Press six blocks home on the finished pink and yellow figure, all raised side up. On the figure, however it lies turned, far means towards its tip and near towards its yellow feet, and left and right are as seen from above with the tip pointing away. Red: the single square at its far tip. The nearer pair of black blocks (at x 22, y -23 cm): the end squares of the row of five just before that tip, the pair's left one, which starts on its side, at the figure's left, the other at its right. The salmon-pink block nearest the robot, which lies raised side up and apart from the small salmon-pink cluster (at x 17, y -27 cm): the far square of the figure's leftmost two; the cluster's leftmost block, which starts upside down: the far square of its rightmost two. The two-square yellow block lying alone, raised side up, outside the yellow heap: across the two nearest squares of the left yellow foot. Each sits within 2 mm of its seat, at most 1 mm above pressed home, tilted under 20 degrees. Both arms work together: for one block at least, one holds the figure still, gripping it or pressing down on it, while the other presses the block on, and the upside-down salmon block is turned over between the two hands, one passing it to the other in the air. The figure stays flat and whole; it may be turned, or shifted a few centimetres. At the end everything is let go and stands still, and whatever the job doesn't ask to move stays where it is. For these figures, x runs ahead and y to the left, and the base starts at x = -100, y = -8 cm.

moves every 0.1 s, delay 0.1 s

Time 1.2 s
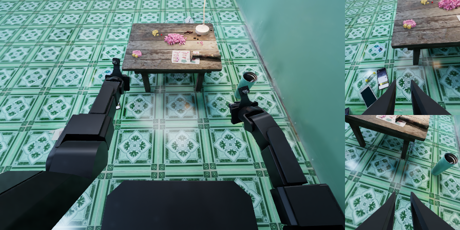C560 R561637342483559579595489529022e587604229 L436642388491553584599513502022e435591274

R481493483497487500500 L504509527495500500500
R489493487498492500500 L505509513493500500500
R497494497503498499500 L504511500496501501500e502504505
R499505497e502511497 L505521491496501501500e501523490
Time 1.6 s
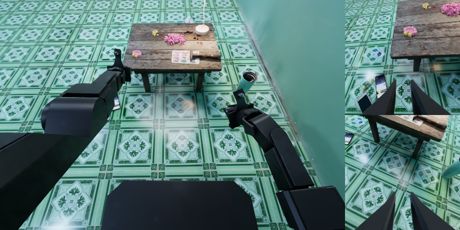C560 R556636338473561574591491541022e590603228 L436642399491555583599513502022e436577292

R498515497e501511498 L504529491e503504507
R492504491499495499500e506511497 L503506511e503487523
R492506489497495499500 L501503511496500501500
R495502496502497500500 L504503508
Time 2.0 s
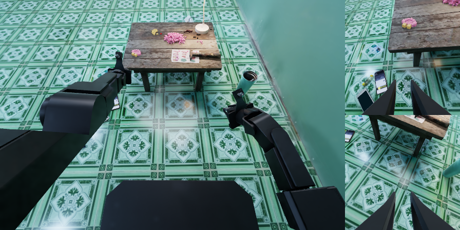C561 R557636335471562573590491544022e594604226 L438644396491557582599514502022e439575291

R499509498 L504515499
R499512497 L504518497e502517497
R499512497 L504518497e502518497
R499511497 L504519496
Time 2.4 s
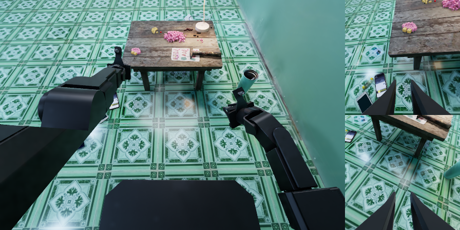C560 R559634334470562573589491544022e597603225 L441642398491556582599514501022e442573293

R491496491499494500500 L504499509
R491493491499494500500 L504496512e503487517
R496493498502497500500 L504494513e503488517
R499504499 L504506504
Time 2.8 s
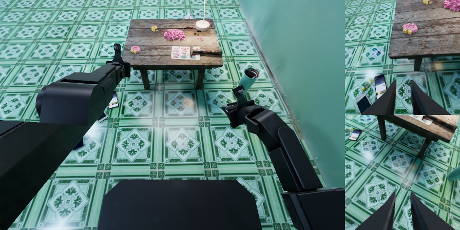C560 R553629335467562571587492548022e594601227 L437636404491555583599514502022e438569298

R500507500 L505520494
R501508500 L505523492
R500508500 L505520494
R500508500 L505516497
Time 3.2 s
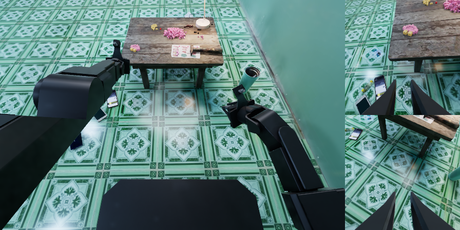C559 R551628336466562570587492549022e594601229 L434635404490555583599514503022e437566300

R501508500 L504512498
R492492494500494500500 L503495510
R492490493499495500500 L502493511
R497489500503498499500 L501491513
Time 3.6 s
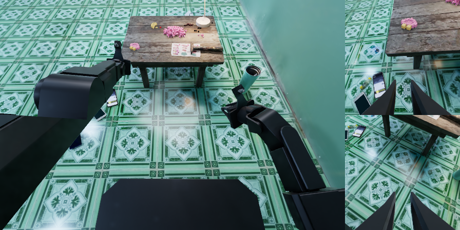C560 R551625331464564568585493552022e594600225 L437634402491558581599514501022e438565298

R499500502 L501500507
R499504502 L501507503
R500507502 L501508502
R500507502 L501508502
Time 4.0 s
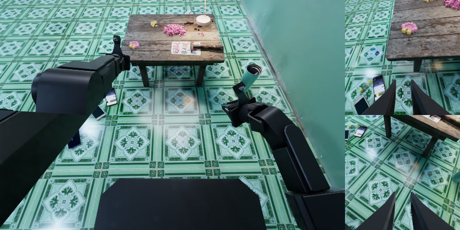C560 R552624331464564568585492552022e596602226 L439633406492557582599514501022e440565301

R500507502 L501508502
R500508502 L501509502e500515498
R493491497500495501500 L500492511e500502505
R493488496500495501500 L500489513
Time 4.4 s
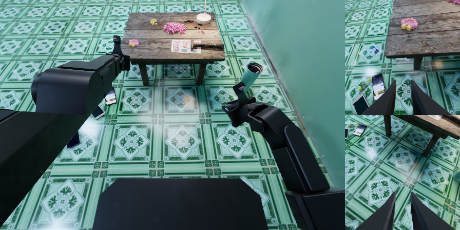C560 R551624331462565566584494554022e596602227 L438633406491558581599514501022e439565301

R498489504504498499500 L499492511
R500498506 L500505504
R500502505 L500514499
R500503505 L500514498
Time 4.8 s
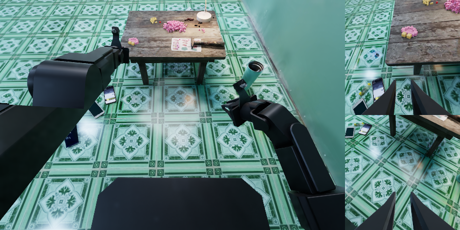C560 R547620330461565566583494556022e594601227 L436626411492556582599514501022e436562304

R500504505 L500514498
R500505504 L500515498
R489509496500493500500 L501512493499502500500
R477512487498486501500 L502509487499504500500e493554466
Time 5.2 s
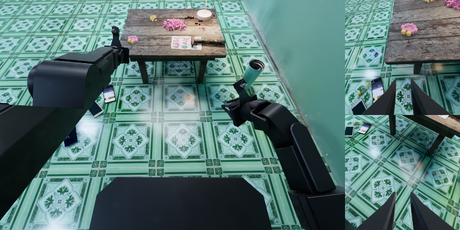C560 R545617330459564565582493558022e593598227 L435624410492558581599513500022e435560302

R484509491498490500500 L498500492504503500500e494541472
R487510492497491500500 L492487488504502498500
R480511488497486500500 L495483479502507499500
R482511490497488500500 L493487468504508500500
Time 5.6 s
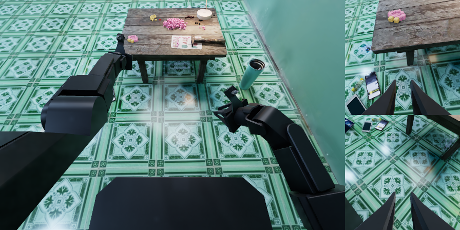C560 R536620324448566554570497571022e595597228 L441626403501561580599512490022e434575291

R489508495498492500500 L490494464501508501500
R491505497499493500500 L492490466502508500500
R495503499499496500500 L490485483503504500500
R498502501500498500500 L491486483503504500500e483509479
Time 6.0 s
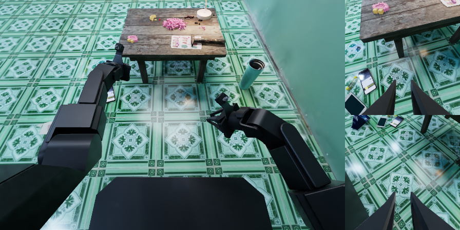C560 R531623320441567545561499579022e596596231 L443627388513562578596511476022e429588274

R498501501500498500500 L494491473500507500500
R497502500500497500500 L493497462500510503500
R498501502 L494499474500506501500
R500501504 L495495477500506501500
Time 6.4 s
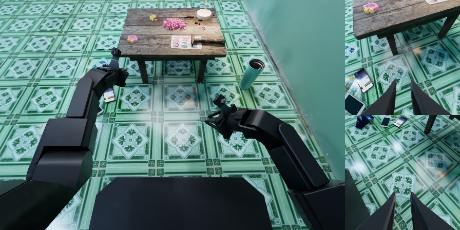C560 R529624318440567543558500581022e597596231 L444626377522563575593508465022e423592265

R501500504 L499491473500508500500
R501499504 L495494464500509502500
R501499504 L493500474500505501500
R501499504 L493496476501505501500
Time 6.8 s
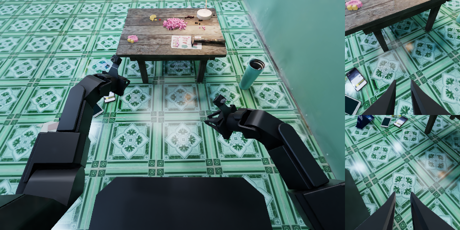C560 R529624318440567543558500581022e597596231 L447625366532564570588507453022e420594256

R501500503 L498493471500508500500
L495495464499509501500
L490498476499505502500
L491496478501505502500
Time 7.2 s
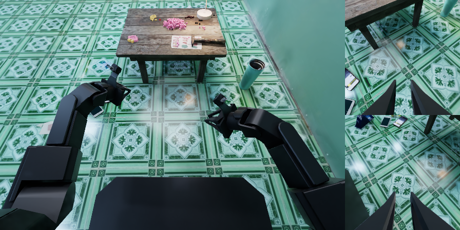C560 R529624319440567543558500581022e597595232 L450625354542565564582504442022e415595248

L497494471500508500500
L496497463499509501500
L492499476500505502500
L494496477500506501500
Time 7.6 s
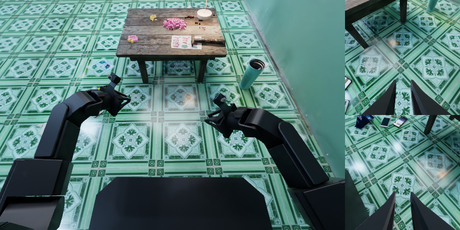C560 R529624319440567543558500581022e597595232 L452625342549566557574503433022e411595240

L497494471499508500500
L495498468499508502500
L494499477500505502500
L496497483500504501500
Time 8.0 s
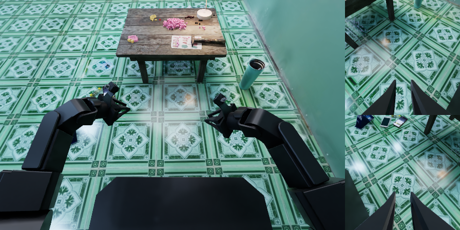C560 R529624319440567543558500581022e597595232 L453624331556566550566501425022e407593234

L498496483500505500500
L495499484500504501500
L494499487500503502500
L496498489500503501500
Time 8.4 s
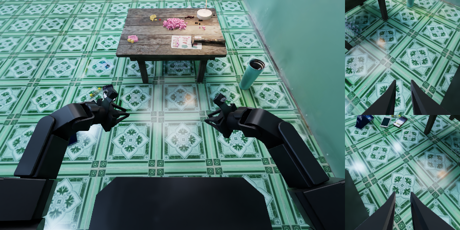C560 R529624319440567543558500581022e597595232 L454624325559566546561500421022e405592231

L495497493
L495499493500501502500
L496500491500502501500
L496499491
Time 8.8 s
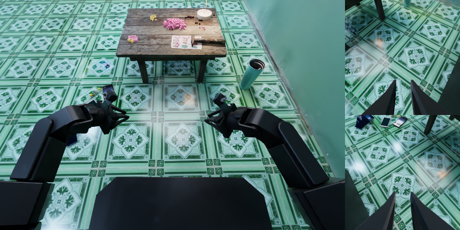C560 R529624319440567543558500581022e597595232 L455623322561566544559499419022e404592229

L495500492500502501500
L496499494
L495499497
L495499498
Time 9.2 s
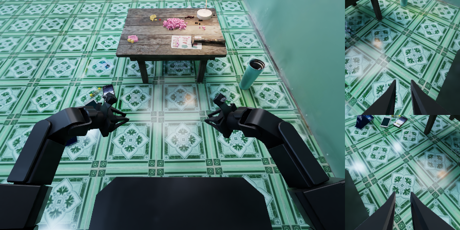C560 R529624319440567543558500581022e597595232 L455623320562566543557499418022e403591228

L495499498
L495499498
L497500499
hold
hold
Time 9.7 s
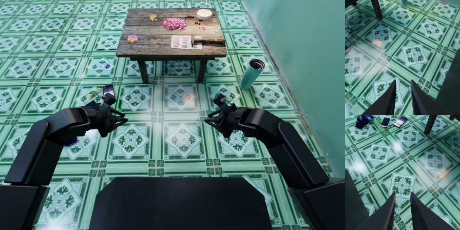C560 R529624319440567543558500581022e597595232 L454623320562566543557500418022e402591228

B505501501
B510501502
B515501503
B519501504
B520501504
B521502504
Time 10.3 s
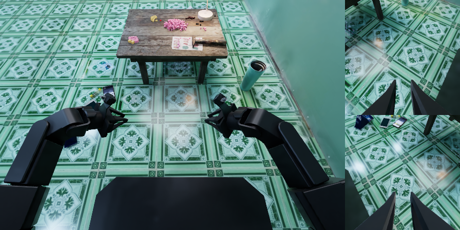C561 R531628318440567543558500581022e598600231 L455627319561566543557500418022e404595226

B520502504
B520502504
B520502504
B520502504
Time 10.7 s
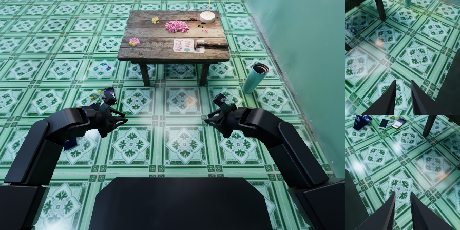C560 R532626321440567543558500581022e599598234 L456625322561566543557500418022e404593230

B520502504
B520502504
B520503504
B520503504
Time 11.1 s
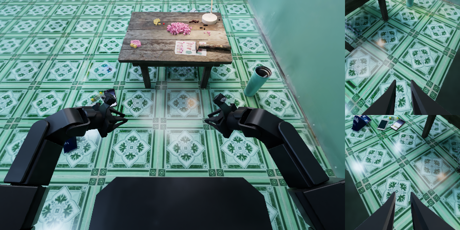C560 R530626319439567543557500582022e599598232 L454626319561566543558500419022e404594226

B520503504
B520502504
B520502504
B520502504
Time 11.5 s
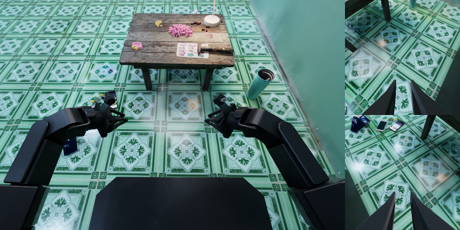C560 R533626319439567543558500582022e601598232 L457626319561566543558500418022e406593226

B521502504
B521502504
B521502504
B520503504
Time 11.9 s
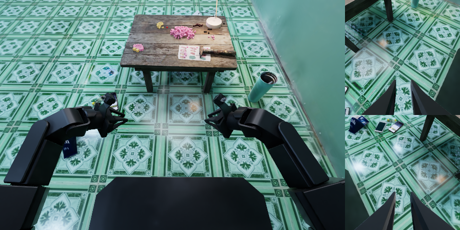C561 R530628319439567543558500582022e598599232 L455627319561566543558500418022e403595226

B520503504
B520503504
B520502504
B520502504
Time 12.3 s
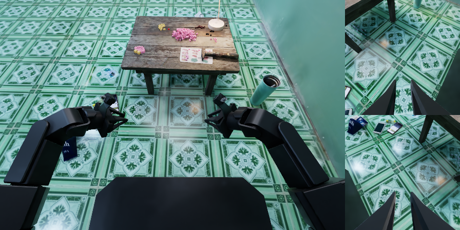C560 R534627319440567543558500581022e602599232 L458627320561566543557500418022e407594227

B520502504
B520502504
B520502504
B520502504
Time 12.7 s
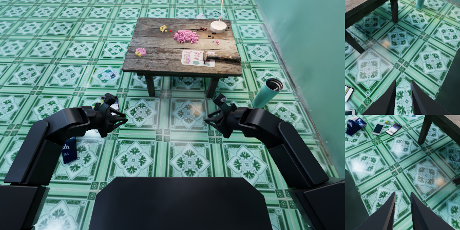C560 R534628317440567544559500581022e601599230 L458627318562566542557500418022e406595226

B520502504
B520502504
B521503504
B521503504
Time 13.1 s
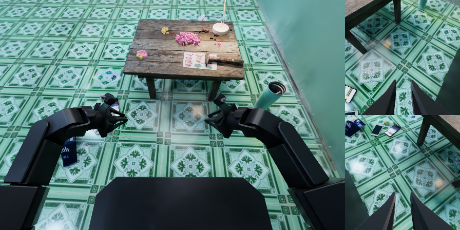C560 R534626320440567543558500581022e601598233 L458626321562566543557500418022e406593229

B521503504
B520502504
B520502504
B520502504
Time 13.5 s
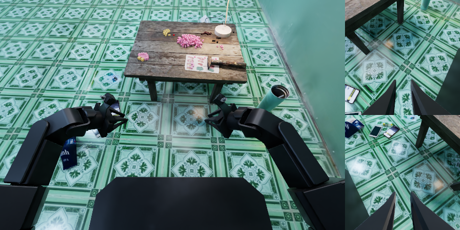C559 R534627323440567543558500582022e602599236 L459627323561566543557500418022e407594231

B520502504
B520502504
B520502504
B520502504
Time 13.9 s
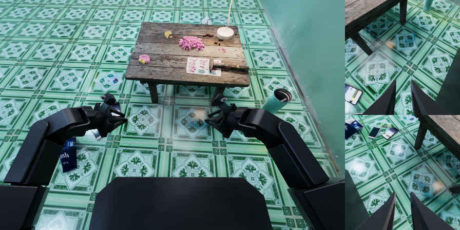C561 R532623318439567543557500582022e601595232 L457623318561566543558500418022e406590226

B521502504
B521503504
B521503504
B520503504
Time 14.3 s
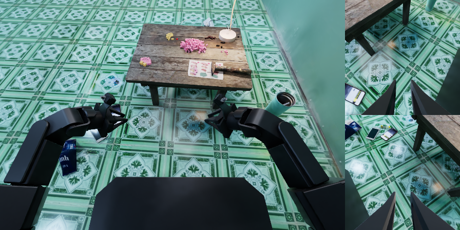C560 R531630318440567543558500582022e599601231 L455629319561566543557500418022e404597226

B520502503
B520502504
B520502504
B520502504
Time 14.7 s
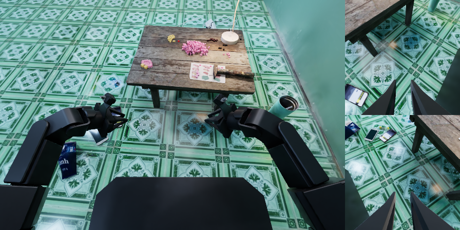C560 R527624316440567543558500582022e595596229 L451623317561566543557500418022e400591224

B520502504
B520502504
B520502504
B520502504
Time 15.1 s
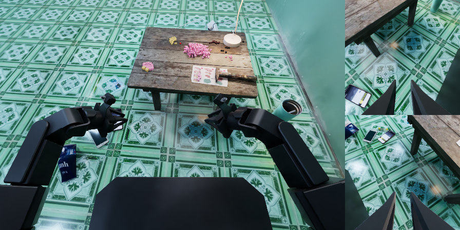C560 R530625319439567543557500582022e598597232 L454625319561566543558500418022e403593226

B520502504
B521502504
B521503504
B521503504
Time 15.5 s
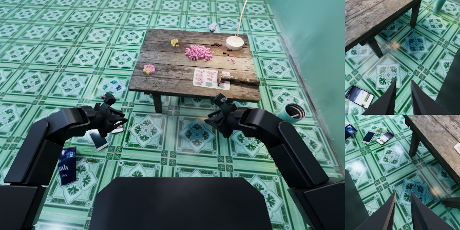C560 R533627320439567543558500582022e601599233 L457626320561566543557500418022e406594228

B521503504
B520502504
B520502504
B520502504
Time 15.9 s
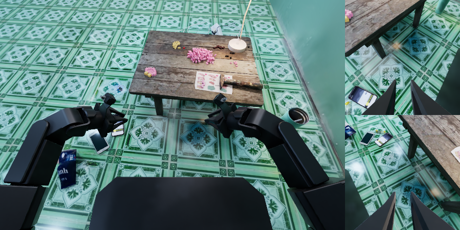C560 R531625316439567543558500582022e599597229 L455625316561566543558500418022e404593224

B520502504
B520502504
B520502504
B520502504
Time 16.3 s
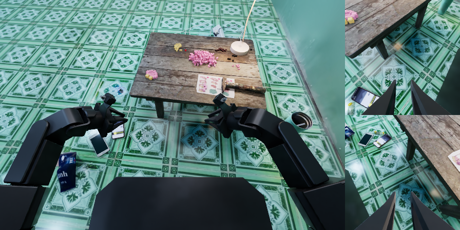C560 R529627323440567544558500581022e596599236 L453626324562566542557500418022e401594232

B520502504
B521502504
B521502504
B521502504
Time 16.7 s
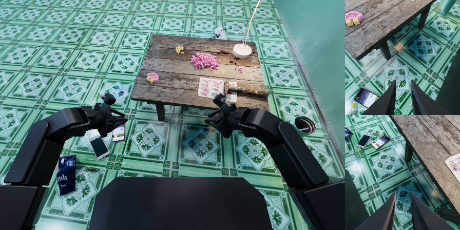C560 R533628317440567543558500581022e601600229 L458628317562566543557500418022e406595225

B521502504
B520503503
B520503503
B520503504
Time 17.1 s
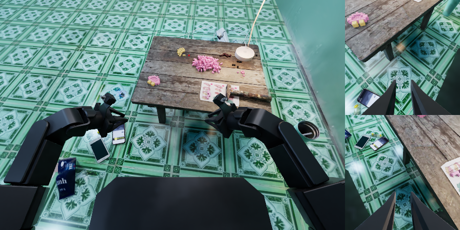C560 R534626319440567543558500581022e601598232 L458626320562566543557500418022e406593228

B520502504
B520502504
B520502504
B520502504
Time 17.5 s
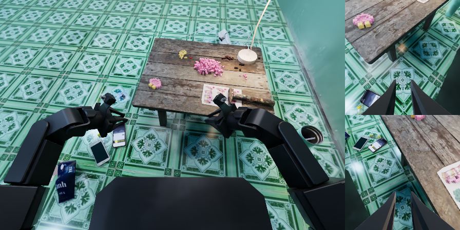C560 R532627317440567543558500581022e599599230 L456626318562566543557500418022e404594226

B520502504
B521502504
B521502504
B521502504
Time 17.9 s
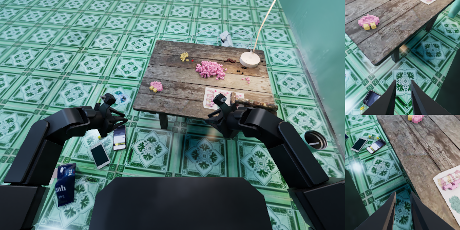C560 R531626319440567544558500581022e598597232 L455625320562566542557500418022e403593228

B520502504
B520502504
B520502504
B520502504
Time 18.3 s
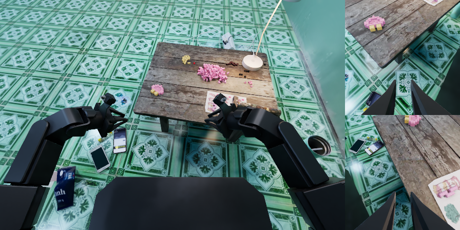C561 R529626318439567543557500582022e597597231 L453625318561566543558500418022e402593225

B520502504
B521502504
B521502504
B521503504
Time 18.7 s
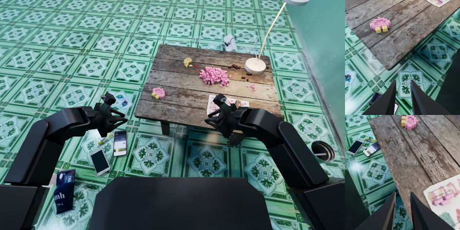C560 R530626318440567544559500581022e597598230 L454625319562566542557500418022e402593227

B521503504
B520503504
B520502504
B520502504
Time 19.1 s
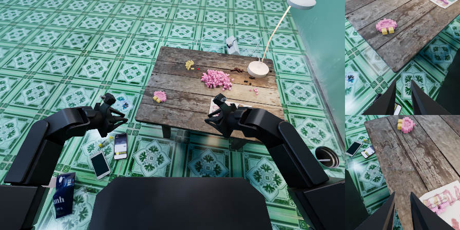C561 R533629315439567543558500582022e601601228 L457628315561566543557500418022e406596222

B520502504
B520502504
B520502504
B520502504
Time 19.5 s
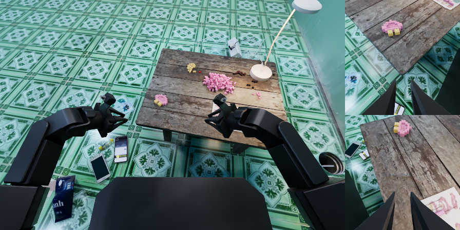C560 R532626319439567543558500582022e600598232 L456625319561566543558500418022e405593227

B521502504
B521502504
B521502504
B521502504
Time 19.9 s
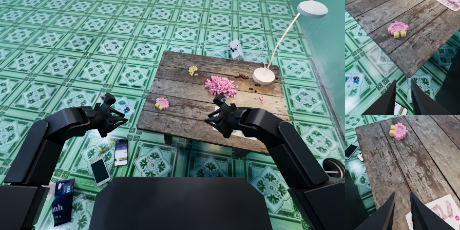C560 R532626320440567543558500582022e600598233 L456626320561566543557500418022e405593228

B520502504
B520502504
B520502504
B520502504
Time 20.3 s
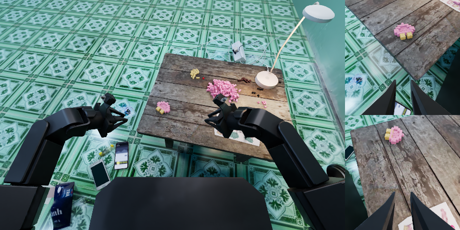C560 R531626319440567543558500581022e599598232 L455625319562566543557500418022e404593227

B521502504
B521502504
B521502504
B521502504
